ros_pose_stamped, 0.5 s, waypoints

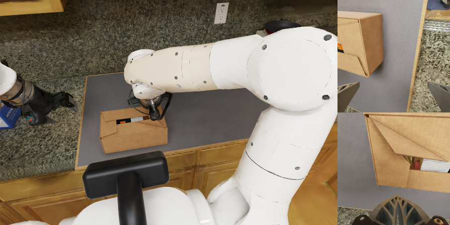R 471 -83 217, 56 -7 -83, -3 99 -10, 0. L 451 209 231, 32 -31 -89, -3 94 -34, 84. Camera -118 -31 735, 71 -14 -69, -19 -98 0
right_pose: {position: {x: 0.4710, y: -0.0832, z: 0.2173}, orientation: {x: -0.027, y: 0.956, z: -0.046, w: 0.289}}
right_gripper: {position: 0.0000}
left_pose: {position: {x: 0.4509, y: 0.2092, z: 0.2308}, orientation: {x: -0.044, y: 0.972, z: -0.169, w: 0.155}}
left_gripper: {position: 0.0840}

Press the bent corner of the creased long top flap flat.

right_pose: {position: {x: 0.4016, y: -0.0831, z: 0.2186}, orientation: {x: -0.026, y: 0.954, z: -0.045, w: 0.294}}
left_pose: {position: {x: 0.4508, y: 0.2091, z: 0.2309}, orientation: {x: -0.044, y: 0.972, z: -0.169, w: 0.155}}
left_gripper: {position: 0.0845}
